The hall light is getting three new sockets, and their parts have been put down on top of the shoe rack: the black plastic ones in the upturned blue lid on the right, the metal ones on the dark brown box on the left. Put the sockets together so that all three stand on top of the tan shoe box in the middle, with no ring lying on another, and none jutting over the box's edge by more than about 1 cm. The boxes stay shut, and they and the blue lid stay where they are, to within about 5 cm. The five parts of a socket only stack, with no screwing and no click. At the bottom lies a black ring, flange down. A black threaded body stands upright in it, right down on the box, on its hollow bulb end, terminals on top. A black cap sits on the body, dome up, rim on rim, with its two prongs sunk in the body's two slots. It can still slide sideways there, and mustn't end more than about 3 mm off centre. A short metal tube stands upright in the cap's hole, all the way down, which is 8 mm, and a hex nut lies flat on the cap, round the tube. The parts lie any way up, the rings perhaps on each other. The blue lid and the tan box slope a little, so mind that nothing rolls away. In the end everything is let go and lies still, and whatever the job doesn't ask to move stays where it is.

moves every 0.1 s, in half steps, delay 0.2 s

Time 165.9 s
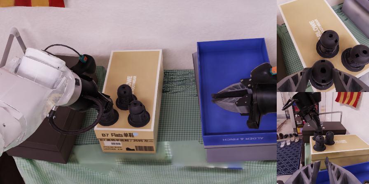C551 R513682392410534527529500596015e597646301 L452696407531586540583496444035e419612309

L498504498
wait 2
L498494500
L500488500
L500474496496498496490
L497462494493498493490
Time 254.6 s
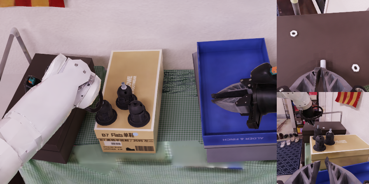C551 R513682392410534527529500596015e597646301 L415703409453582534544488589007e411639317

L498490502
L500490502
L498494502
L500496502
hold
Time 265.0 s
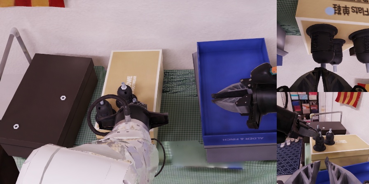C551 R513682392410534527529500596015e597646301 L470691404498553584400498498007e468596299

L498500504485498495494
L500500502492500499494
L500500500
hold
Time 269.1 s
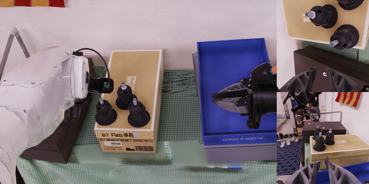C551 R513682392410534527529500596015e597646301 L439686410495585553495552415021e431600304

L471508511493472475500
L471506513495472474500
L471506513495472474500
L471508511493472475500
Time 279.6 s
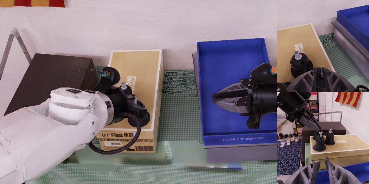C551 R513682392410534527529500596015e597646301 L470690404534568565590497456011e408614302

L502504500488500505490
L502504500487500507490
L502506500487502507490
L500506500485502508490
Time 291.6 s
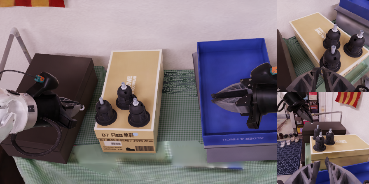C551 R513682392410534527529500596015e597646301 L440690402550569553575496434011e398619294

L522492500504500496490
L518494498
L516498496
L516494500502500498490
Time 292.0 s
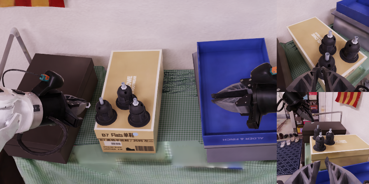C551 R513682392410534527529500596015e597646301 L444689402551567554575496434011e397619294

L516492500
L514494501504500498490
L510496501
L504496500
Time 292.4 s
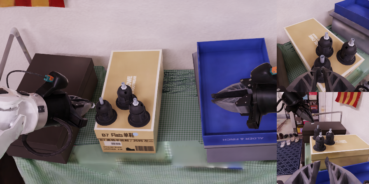C551 R513682392410534527529500596015e597646301 L446688401552566555575496434011e397619293

hold
hold
hold
hold
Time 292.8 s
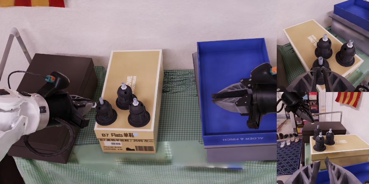C551 R513682392410534527529500596015e597646301 L447688401552565555575496434011e397619294

L507498509
L512498519
L512504521
L510506519
L507506511
L507506507
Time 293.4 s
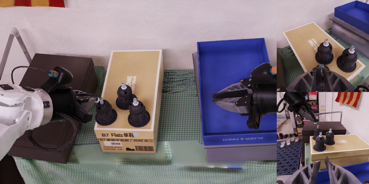C551 R513682392410534527529500596015e597646301 L449688405552565556575496434011e399619296

L505508508
L505508506
L502506502
L502504502
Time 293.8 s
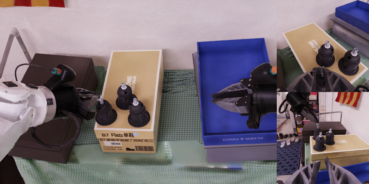C551 R513682392410534527529500596015e597646301 L450689406552565556575496434011e400619298

L502504502
L504504502
L504504502
L502504504
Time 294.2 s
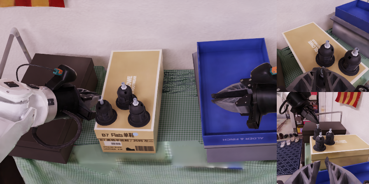C551 R513682392410534527529500596015e597646301 L450689407552565555575496434011e400619299

L502502504498502500490
L502502502494502505490
L502504502493500507490
L504502502493500507490
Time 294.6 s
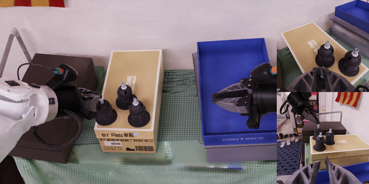C551 R513682392410534527529500596015e597646301 L450689407552566554575496434011e402619300

L502504500491502509490
L502502502491502509490
L502502502489502509490
L502504500489500511490
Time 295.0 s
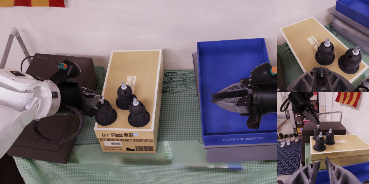C551 R513682392410534527529500596015e597646301 L450690407548572550575496434011e405617302

L502504502489500511490
L502504502487502511490
L502506502487502513490
L502506500487502513490
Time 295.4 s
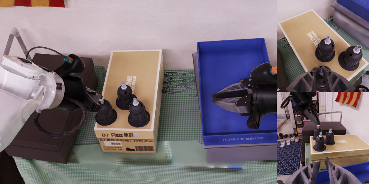C551 R513682392410534527529500596015e597646301 L450690407543580543575495434011e410615305

L502506498487502511490
L500506500487500511490
L498506500487500513490
L498506500493502509490
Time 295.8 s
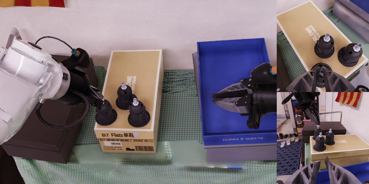C551 R513682392410534527529500596015e597646301 L451690407537586535575495434011e416614309

L500504502
L498506500
L500504500
hold
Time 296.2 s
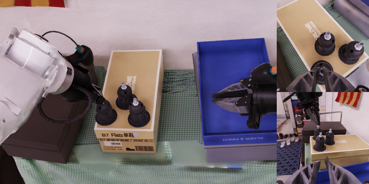C551 R513682392410534527529500596015e597646301 L451691407534589532575496433011e420613311

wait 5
L500502500
L500504498
L500508498
L498508500
L498508500
L498508498
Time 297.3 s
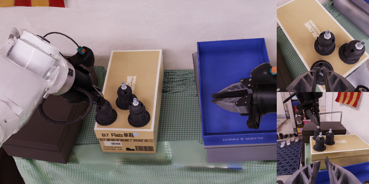C551 R513682392410534527529500596015e597646301 L451692407533589532574496433011e420614311

L498506498500498500514
L500502500500498500513
L500500500500500500509
hold
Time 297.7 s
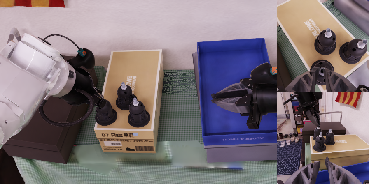C551 R513682392410534527529500596015e597646301 L451693407533589532575496434022e420614311

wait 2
L496490496
L493480495
L491466491502496498500
L490458485504496498500
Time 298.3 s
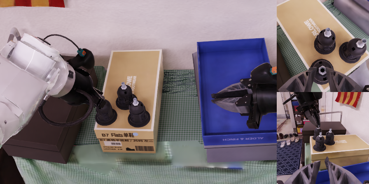C551 R513682392410534527529500596015e597646301 L450692406533589532574496433022e419613310

L498462478510488497500
L507472475516480496500
L520484464517476494500
L526490461519474494500
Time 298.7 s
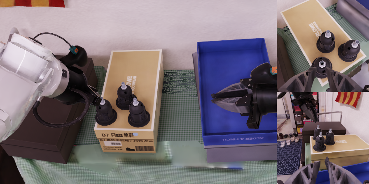C551 R513682392410534527529500596015e597646301 L449686403530586540581499441022e414609303

L530492459519474494523
L528494459519474494523
L526496459519474494512
L526498459519472494500
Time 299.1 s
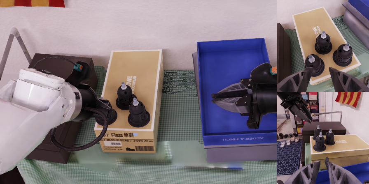C551 R513682392410534527529500596015e597646301 L454684396523578559591504460043e406607293

L526500459519472494500
L528500459518474496500
L530498459518474496500
L528498463518476496500
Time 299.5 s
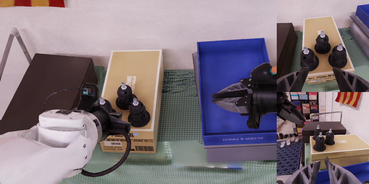C551 R513682392410534527529500596015e597646301 L458684389511567573598504482044e405606289

L519504474510488499500
L516506478508490499500
L514500480512486497500
L518506478508490499500
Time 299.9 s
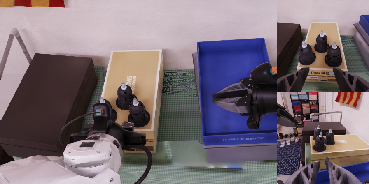C551 R513682392410534527529500596015e597646301 L461683384501558581600502497044e408604290

L512506483506490499500
L509504489504494500500
L509504489502496502500
L509500489504492500500
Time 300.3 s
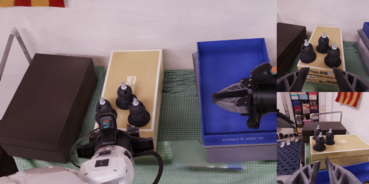C551 R513682392410534527529500596015e597646301 L464684380496554584600501504044e411603293

L513500487506492499500
L511502487506494499500
L507504491
L504504498
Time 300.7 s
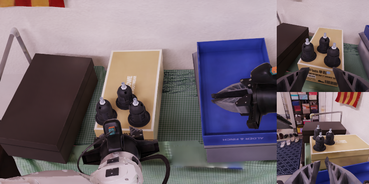C551 R513682392410534527529500596015e597646301 L465683378491550586599499511044e414602295

hold
hold
hold
hold
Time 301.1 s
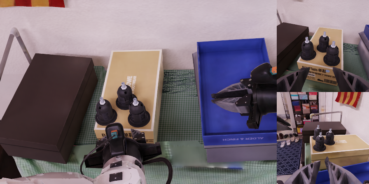C551 R513682392410534527529500596015e597646301 L466684378491550586599499511044e414602295

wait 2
L497498510496508502500
L496496521494516503500
L487488533494522501500
L486486538490528501500
L482486542490528501507
L484488544492528501507
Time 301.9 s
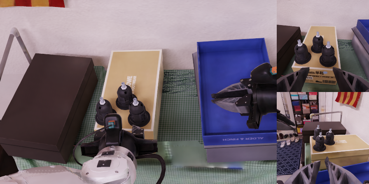C551 R513682392410534527529500596015e597646301 L466684383505556582600503491044e409604292

L482494544490528503500
L482496544490528503500
L482498544490528503500
L482506542488530503500
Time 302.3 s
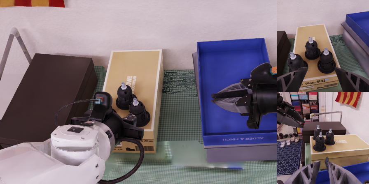C551 R513682392410534527529500596015e597646301 L464683391523562575595504468051e405606290

L482510542488530503500
L482514542488528503500
L484516542488528503500
L486516544488530505500
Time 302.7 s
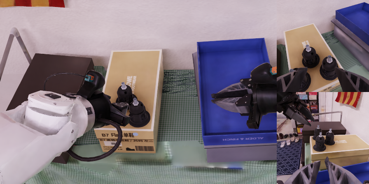C551 R513682392410534527529500596015e597646301 L462684399538569562584502446051e406609294

L484520544488530505500
L486522542490528505500
L491518525494518503500
L494516521494514503500
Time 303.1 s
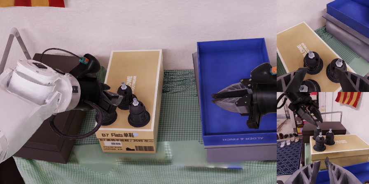C551 R513682392410534527529500596015e597646301 L460687407549574546569499428051e412612304

L496514519492516503500
L494514523494514505500
L496514519496512502500
L497510510498508500500
